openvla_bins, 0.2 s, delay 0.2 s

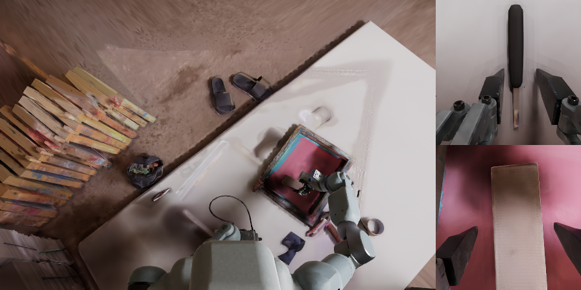R 418 210 1575, -39 15 91, 48 -81 34, 77. L 156 481 1486, 37 35 86, 6 92 -39, 32. Camera 1569, -1 -39 -92

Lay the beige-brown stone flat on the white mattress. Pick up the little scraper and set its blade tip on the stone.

129 129 131 128 128 128 191 128 126 129 129 127 128 67
